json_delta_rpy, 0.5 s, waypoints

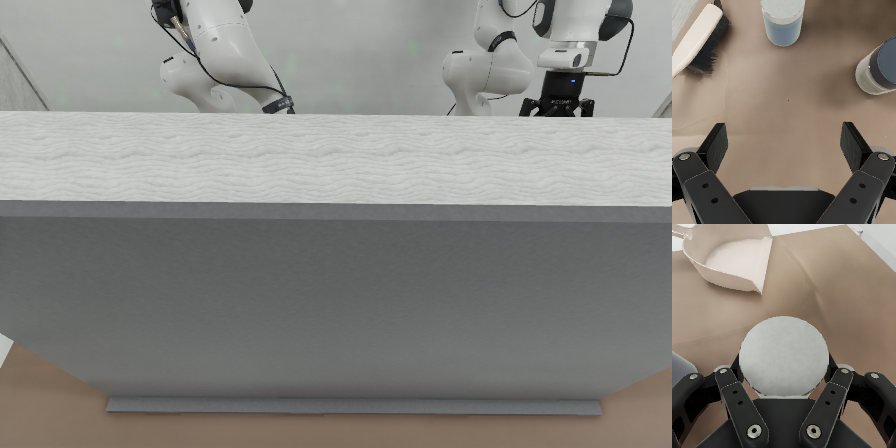R 475 -345 88, -23 -77 -60, -96 28 0, 77. L 372 448 273, 47 0 -88, 0 -100 0, 88. Camera 1055 -30 879, -60 0 -80, -1 100 1

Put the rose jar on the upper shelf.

{"right": {"position": {"x": 10.6, "y": 3.4, "z": 57.1}, "rotation": {"roll": -0.3, "pitch": -0.2, "yaw": 3.8}, "grip": 0.42}, "left": {"position": {"x": -0.1, "y": -0.1, "z": -0.1}}}
